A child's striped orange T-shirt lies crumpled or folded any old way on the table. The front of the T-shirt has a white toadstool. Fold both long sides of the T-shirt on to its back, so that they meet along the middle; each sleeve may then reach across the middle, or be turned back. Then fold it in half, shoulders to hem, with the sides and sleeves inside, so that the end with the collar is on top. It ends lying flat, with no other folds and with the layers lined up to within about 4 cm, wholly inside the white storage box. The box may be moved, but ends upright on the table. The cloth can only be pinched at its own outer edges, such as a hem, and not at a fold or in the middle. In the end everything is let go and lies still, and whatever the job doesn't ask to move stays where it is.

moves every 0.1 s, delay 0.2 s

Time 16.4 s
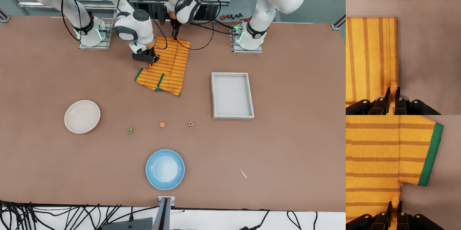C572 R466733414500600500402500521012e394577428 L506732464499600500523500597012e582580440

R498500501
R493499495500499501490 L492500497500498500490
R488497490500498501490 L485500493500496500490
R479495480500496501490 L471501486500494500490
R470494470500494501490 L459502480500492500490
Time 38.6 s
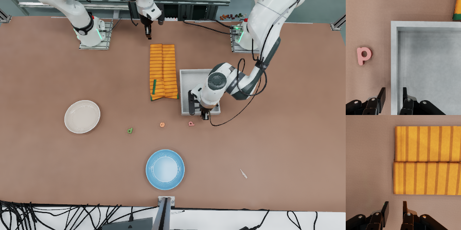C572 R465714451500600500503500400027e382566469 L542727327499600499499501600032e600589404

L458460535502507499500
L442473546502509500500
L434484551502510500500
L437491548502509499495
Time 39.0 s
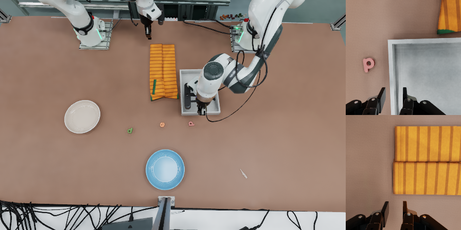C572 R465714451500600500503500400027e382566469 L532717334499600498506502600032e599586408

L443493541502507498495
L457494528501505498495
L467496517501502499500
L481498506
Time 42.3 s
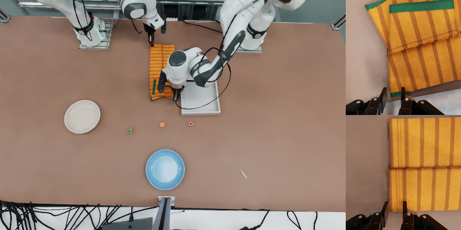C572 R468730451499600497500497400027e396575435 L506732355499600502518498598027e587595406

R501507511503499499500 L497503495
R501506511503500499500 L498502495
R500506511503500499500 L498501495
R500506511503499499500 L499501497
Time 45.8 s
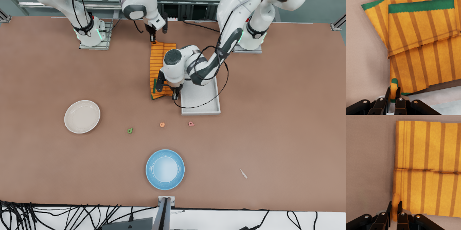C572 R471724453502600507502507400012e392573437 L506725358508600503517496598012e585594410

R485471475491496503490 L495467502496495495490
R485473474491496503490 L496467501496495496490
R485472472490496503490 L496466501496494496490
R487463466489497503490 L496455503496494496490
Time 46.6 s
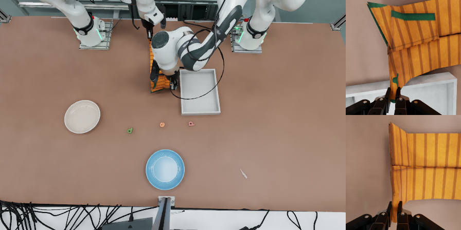C572 R468707441500600503506503400012e382566469 L506707363518598503512495599012e586588416

R501421465 L496421510496493498490
R504425468 L499425506495494498490
R506430470 L502430503495494498490
R518445468 L514446489496494499490
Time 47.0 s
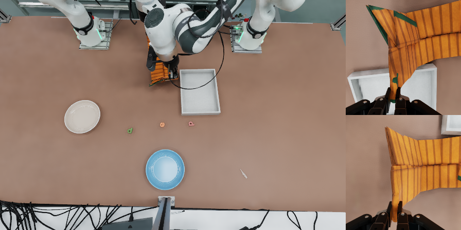C572 R469686427500600500505500400012e376567479 L505686367520598503509495599012e589582422

R528459463 L524460477496495500490
R538476462501499502490 L535476465497496500490
R546489463503500502490 L543486457498497500490
R551497468505500501490 L546492457
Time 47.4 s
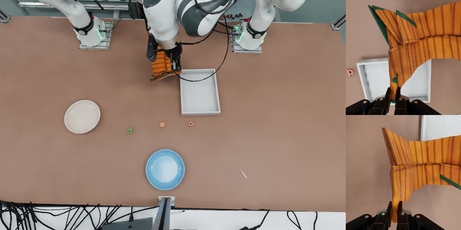C572 R476672413501600495506495400012e378566472 L512673362522598502506497600012e593578424

R552499472506500500490 L544493460
R553497473507500499490 L541492463497500501490
R552495473506501500490 L539490464496500502490
R555493470506501500490 L543489460496501502490
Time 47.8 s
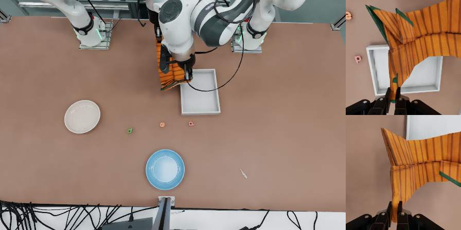C572 R487673403500600495506495400012e384567453 L524674351523597504505495600012e597577422

R559491468505501500490 L548489455495501502490
R564491464505501500490 L553490450495501502490
R566491460504502501490 L556490447495501502490
R564491460503502501490 L554490449495501501490
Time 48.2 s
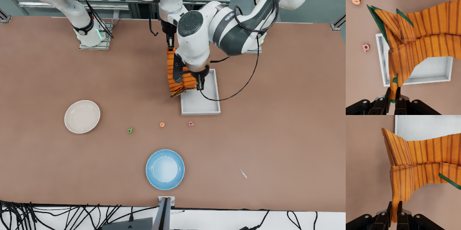C572 R504674390501600497505497400012e393578428 L540674338522597504506494600012e602576421

R561490461503502501490 L551490451495501501490
R550488470503502500490 L539490460495501500490
R539485477503502500490 L529490468495501500490
R524482487 L516490478495500499490
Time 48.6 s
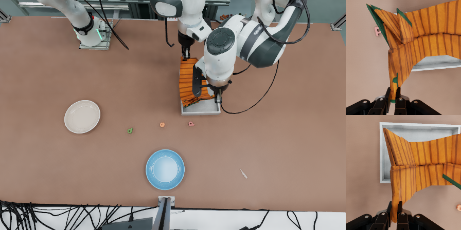C572 R519676379500600498504498400012e404590417 L554674326521598504507494600012e605576419

R513480493 L506491484495500499490
R506478498 L501491488495500499490
R502478500 L500491488495501499490
R500479501 L500491488495501499490
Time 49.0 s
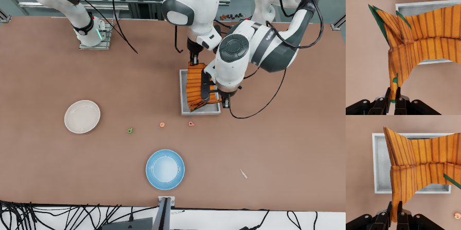C572 R525677375500600500501500400012e412598414 L557674324521598505507494600012e607576418

R500480502 L500491488494500499490
R500483502 L501491489495500499490
R499487503 L502492493496500499490
R499493502 L502494496
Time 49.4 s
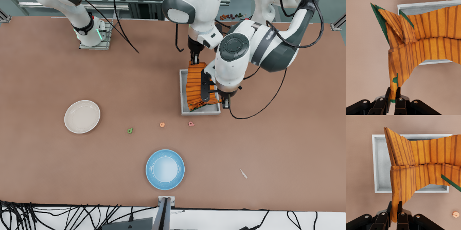C572 R525673375500600500502500400012e412598415 L557672322521598502508497600012e607576418

R498497502 L502497499
R497500501
R497500501
R497500501 L501501501
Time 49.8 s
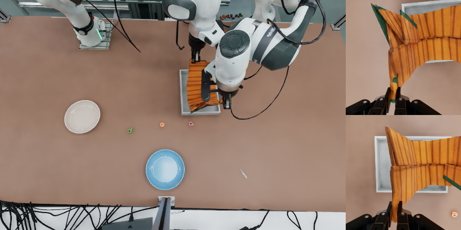C572 R525672375500600500503500400012e413598415 L557671321521598500508498600012e607576419

R497500501 L500502502
R497500501 L500502502
R497500501 L500502502
R497500501
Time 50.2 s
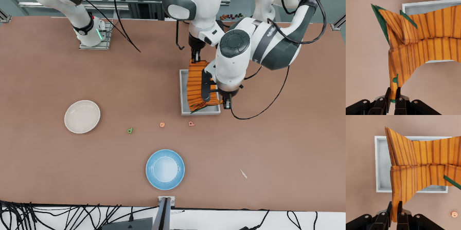C572 R525672375500600500503500400012e412598415 L557671321521598500508499600012e607576419

R498500501
hold
hold
hold
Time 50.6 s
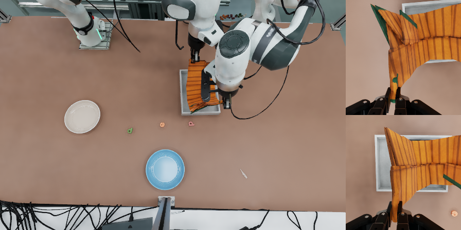C572 R524672375499600500503500400012e412598415 L557672321521598500507499600012e607576419

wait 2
R502501500
R502501500
R502501500
R501509502 L499501501
R501517504 L499502501
R499533508 L498503503500499500490
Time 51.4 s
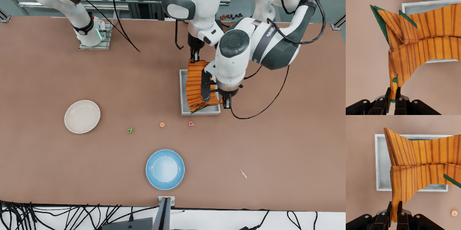C572 R524672376499600500503500400012e412598415 L557671321521598500507499600012e607576419

R497546512 L497505505
R496559515 L495506507500498499490
R494566516 L495507508
R495570514 L495507508
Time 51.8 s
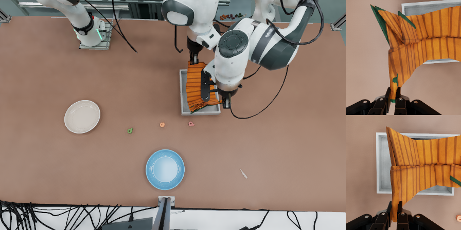C572 R524685380500600501504501400012e411598413 L557673322522598500506499600012e606576419

R496571511 L496508508500498500490
R499572507 L497508507
R502573504 L498508508500498500490
R505568502 L499507507
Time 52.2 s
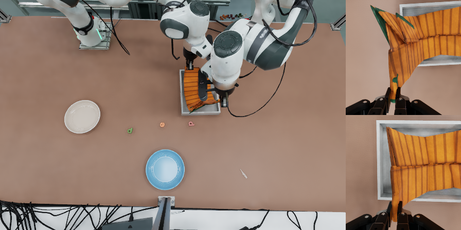C572 R521706384499600502504502400012e411601411 L556676325522597500504499600012e606576419

R508564502 L499506507500498499490
R510552501497500500490 L499504506
R510541500497500500490 L498503505
R510531499496500500490 L498502504
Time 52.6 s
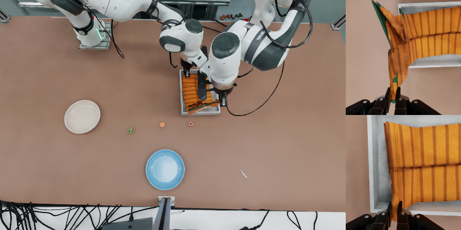C572 R520722386500600503504503400012e413606409 L556677326523597501502499600012e606575420

R510525497496501500490 L499502503
R510517496496501500490 L499501502
R510512495496501500490
R510509494496501500490
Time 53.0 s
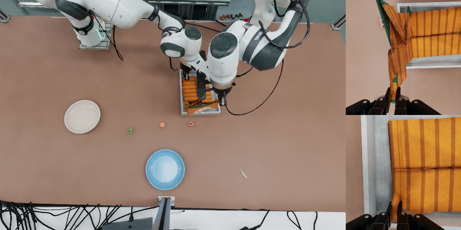C572 R520729387499600503504503400012e415609408 L556678327523597501502499600012e606575420

R510508494496501499490
R510508494496501499490
R509507496
R507506498
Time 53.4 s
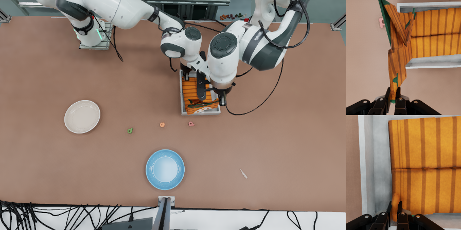C572 R521730386500600501504501400012e416610408 L555678327523597501502499600012e606575420

R505503498
R502501498
hold
R498500499
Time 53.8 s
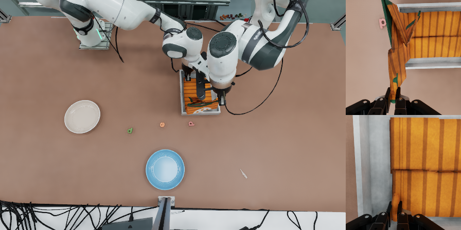C572 R523731386500600499503499400012e417611408 L555678327523597500502499600012e606575420

R498500500
R498500500
R498500500
R498500500
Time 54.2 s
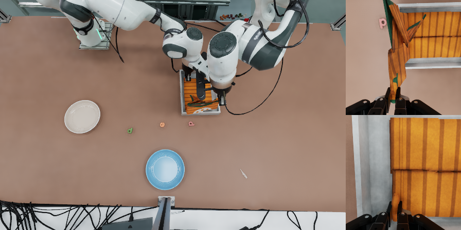C572 R523731386500600499503499400012e417612408 L555678327523597501502499600012e606575420

R498500500
R498500500
R498500500
R498500500
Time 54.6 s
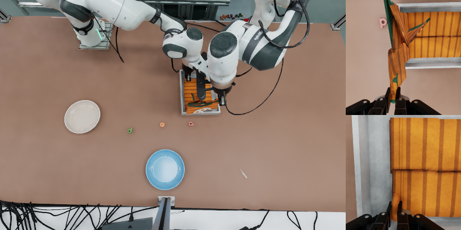C572 R523731386500600499503499400012e417612408 L555678327523597501502499600012e606575420

R498500500
R498500500
R498500500
hold
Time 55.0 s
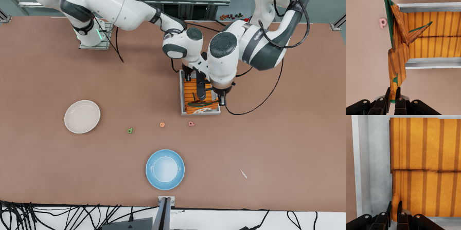C572 R523731386500600499503499400012e417612408 L555678327523597501502499600012e606575420

hold
hold
hold
hold
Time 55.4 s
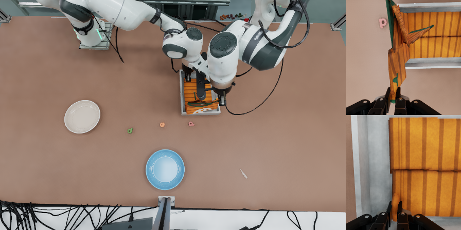C572 R523731385500600499503499400012e417612408 L555678327523597501502499600012e606575420

hold
hold
hold
hold
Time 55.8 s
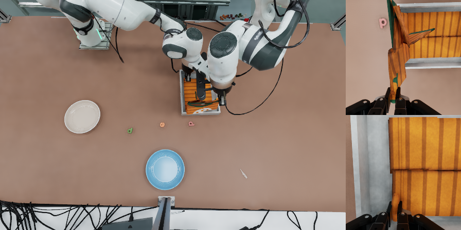C572 R523731385500600499503499400012e417612408 L555678327523597501502499600012e606575420

hold
hold
hold
hold
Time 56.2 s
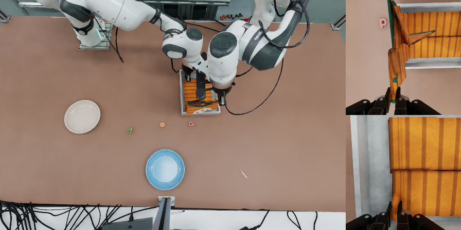C572 R522731385500600499503499400012e417612408 L555678327523597501502499600012e606575420

hold
hold
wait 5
R500499501500500501514
R500499501500500501511
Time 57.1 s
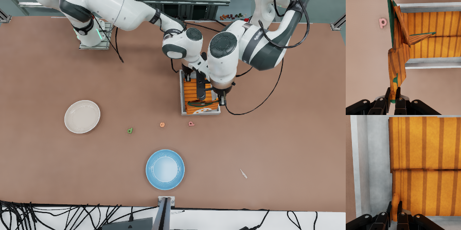C572 R522731386500600500503500400012e417612408 L555678327523597501502499600012e606575420

R500499501500500500511
hold
R500499498
R500499498
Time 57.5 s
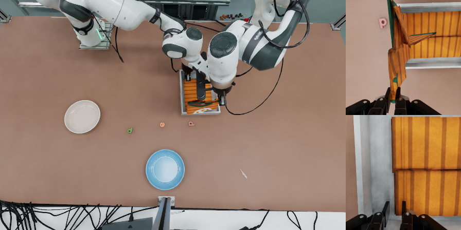C572 R522731386500600500503500400023e416611408 L555678327523597501502499600012e606575420

R500499498
R500499498
R500499498
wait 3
R501490499
R501480499
R497464500
R493451502
R478449506
